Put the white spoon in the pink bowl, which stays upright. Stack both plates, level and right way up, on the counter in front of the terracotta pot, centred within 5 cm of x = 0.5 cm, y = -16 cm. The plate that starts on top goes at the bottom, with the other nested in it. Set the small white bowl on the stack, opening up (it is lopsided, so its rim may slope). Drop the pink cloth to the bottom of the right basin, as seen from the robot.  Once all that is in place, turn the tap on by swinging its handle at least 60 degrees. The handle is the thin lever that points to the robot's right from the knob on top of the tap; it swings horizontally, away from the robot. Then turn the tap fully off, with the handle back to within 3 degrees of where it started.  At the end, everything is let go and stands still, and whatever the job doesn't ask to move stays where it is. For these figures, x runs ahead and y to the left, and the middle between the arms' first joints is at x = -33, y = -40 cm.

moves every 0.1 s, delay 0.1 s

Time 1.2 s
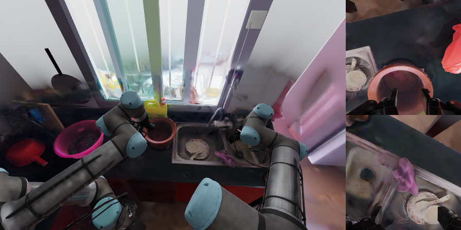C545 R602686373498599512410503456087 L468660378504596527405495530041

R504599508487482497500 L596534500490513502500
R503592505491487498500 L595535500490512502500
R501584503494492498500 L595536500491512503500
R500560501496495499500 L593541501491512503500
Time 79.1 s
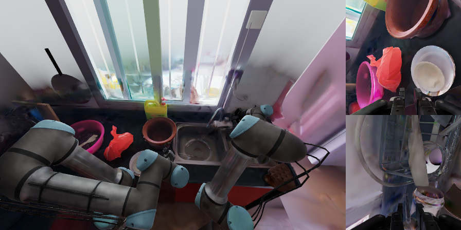C545 R631706447475581553512557419024 L465679339446567552557574464018

R508466481501498498500
R506476487
R503486493
R501492496
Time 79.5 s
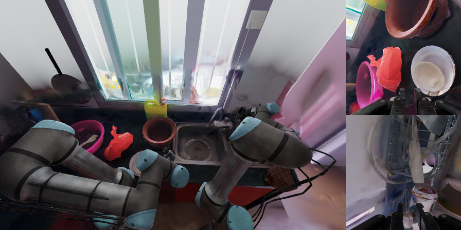C545 R633699442475581553514557419024 L465679339446567552557574464018

R501495498
R500496499
R500497500
R500498500
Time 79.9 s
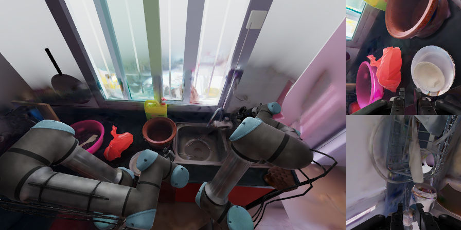C545 R634698442475581553514557419024 L465679339446567552557574464018

hold
hold
hold
hold
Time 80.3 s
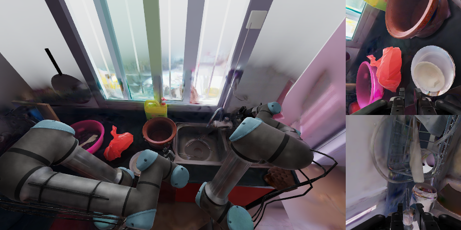C545 R634697442475581553514557419024 L465679339446567552557574464018

hold
hold
hold
hold
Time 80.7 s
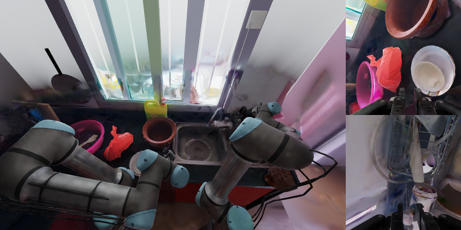C545 R634697442475581553514557419024 L465679339446567552557574464018

hold
hold
hold
hold
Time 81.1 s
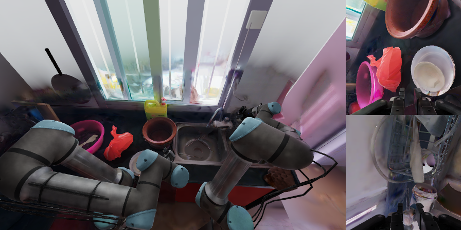C545 R634697442475581553514558419024 L465679339446567552557574464018

hold
hold
